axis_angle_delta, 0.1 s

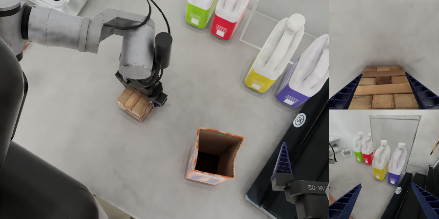R 347 -406 255, 88 40 -26, 42 -91 4, 103. L 345 1 19, 0 0 -100, -8 -100 0, 87. Camera 113 -201 852, 26 14 -95, 48 -88 0

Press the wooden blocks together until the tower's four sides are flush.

left position: -3.0 0.2 0.0; rotation: -0.24 -0.73 0.64 0.2; gripper: 8.8
